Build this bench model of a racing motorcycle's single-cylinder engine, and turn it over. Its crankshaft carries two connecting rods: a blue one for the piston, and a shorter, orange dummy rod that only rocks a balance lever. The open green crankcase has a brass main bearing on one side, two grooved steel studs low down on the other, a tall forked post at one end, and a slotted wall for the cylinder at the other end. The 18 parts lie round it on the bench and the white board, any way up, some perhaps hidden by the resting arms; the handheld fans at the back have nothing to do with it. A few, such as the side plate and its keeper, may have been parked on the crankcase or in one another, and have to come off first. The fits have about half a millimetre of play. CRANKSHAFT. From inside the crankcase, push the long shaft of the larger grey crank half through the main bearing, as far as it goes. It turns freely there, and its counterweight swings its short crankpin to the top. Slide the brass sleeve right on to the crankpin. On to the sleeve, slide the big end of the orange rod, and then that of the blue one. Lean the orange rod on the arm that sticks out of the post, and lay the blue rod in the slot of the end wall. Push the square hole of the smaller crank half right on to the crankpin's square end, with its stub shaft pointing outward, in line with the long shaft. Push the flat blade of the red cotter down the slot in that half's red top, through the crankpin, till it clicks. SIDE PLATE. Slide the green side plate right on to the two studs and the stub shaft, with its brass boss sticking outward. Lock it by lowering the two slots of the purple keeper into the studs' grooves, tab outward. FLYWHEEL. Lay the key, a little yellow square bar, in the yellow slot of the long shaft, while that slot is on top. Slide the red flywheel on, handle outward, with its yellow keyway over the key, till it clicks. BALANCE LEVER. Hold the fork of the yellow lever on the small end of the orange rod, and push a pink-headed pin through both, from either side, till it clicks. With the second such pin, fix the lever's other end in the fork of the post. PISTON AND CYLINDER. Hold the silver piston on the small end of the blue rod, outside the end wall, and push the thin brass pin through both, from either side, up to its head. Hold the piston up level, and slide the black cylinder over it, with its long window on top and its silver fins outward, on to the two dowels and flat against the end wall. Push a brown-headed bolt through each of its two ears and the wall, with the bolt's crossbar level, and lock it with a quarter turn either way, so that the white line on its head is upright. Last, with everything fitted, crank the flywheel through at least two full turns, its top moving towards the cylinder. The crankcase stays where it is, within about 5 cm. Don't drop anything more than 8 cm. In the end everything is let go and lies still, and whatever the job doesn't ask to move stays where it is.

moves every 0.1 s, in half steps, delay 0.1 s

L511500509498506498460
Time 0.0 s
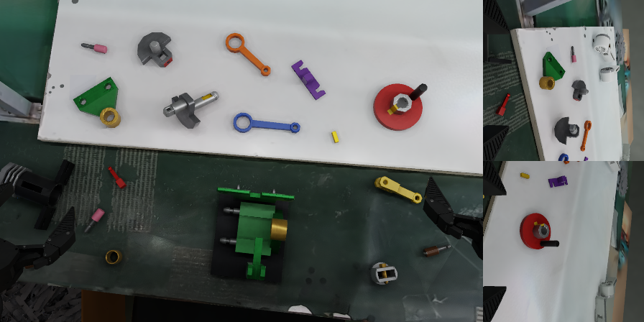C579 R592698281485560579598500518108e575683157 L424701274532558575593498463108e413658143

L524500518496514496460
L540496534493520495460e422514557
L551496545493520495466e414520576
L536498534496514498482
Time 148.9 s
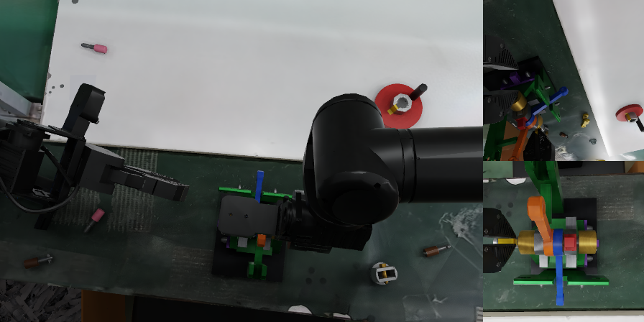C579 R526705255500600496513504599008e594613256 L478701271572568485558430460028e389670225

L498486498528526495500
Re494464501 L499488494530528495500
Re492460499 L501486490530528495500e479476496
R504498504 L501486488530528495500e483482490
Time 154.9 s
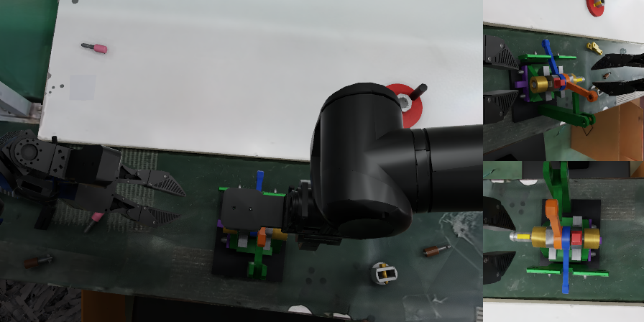C579 R530696259503600497508503600036e593595253 L478694265569570485479500402028e370640220

R528502537502488496510e515492488
R539506548504482496500e518484482
R552504557505482493500
R533504531502490496500
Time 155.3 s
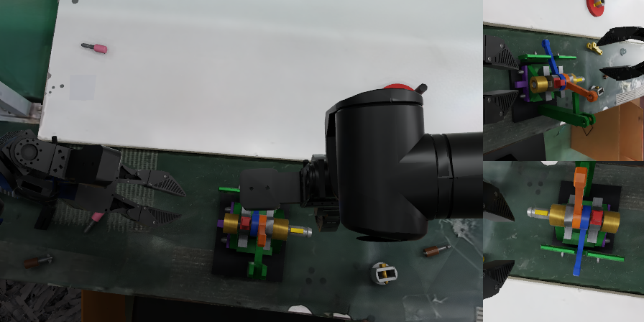C579 R537696269506600499497501600052e597596251 L478694265569570485479500402028e370640220

R533506531501488494500
R543506546501482494500e512472481
R554506554503482492500e516470476
R540504534501490494500
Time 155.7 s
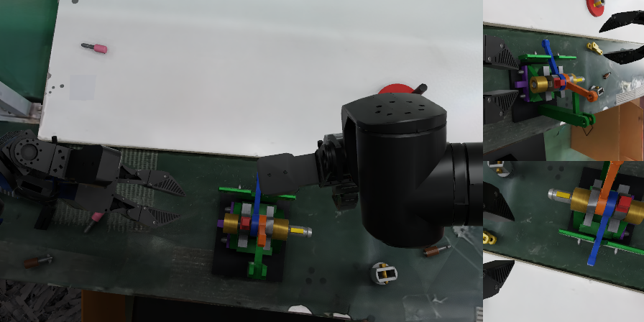C579 R544697277509600501486500599052e600593247 L478694265569570485479500402028e370640220

R538506532501490494500
R543506548503484494500
R554506556503482492500
R540504536501490494500
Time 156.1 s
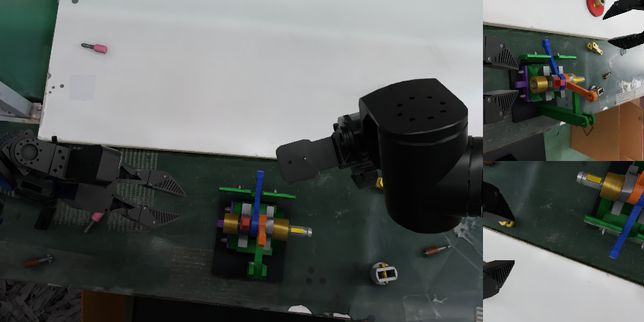C579 R551698286513599504475499597052e602590244 L478694265569570485479500402028e370640220

R540504536501490494500
R543506548501484494500
R554506556503484494500e517508490
R538504536502492496500e513510493
